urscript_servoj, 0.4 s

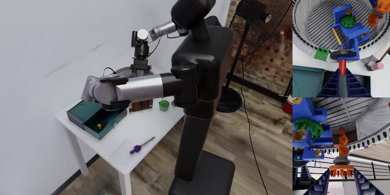R joints -65 -56 65 -82 -125 64 1, 340 -55 166, -23 64 -73, -93 -36 -3, 45. L joints -81 56 -97 -71 -28 -44 4, 429 74 128, -2 -70 -71, -100 4 -1, 14. Camera -151 858 1044, 31 -65 -70, -90 -44 1
servoj([-1.1296, -0.9734, 1.1336, -1.4368, -2.1816, 1.1206, 0.0200]) # right
rq_move(144) # right
servoj([-1.4132, 0.9691, -1.6932, -1.2453, -0.4814, -0.7677, 0.0690]) # left
rq_move(222) # left

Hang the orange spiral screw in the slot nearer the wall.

servoj([-1.0774, -0.8875, 1.1396, -1.3050, -2.1927, 1.1299, -0.0714]) # right
rq_move(255) # right
rq_move(255) # left
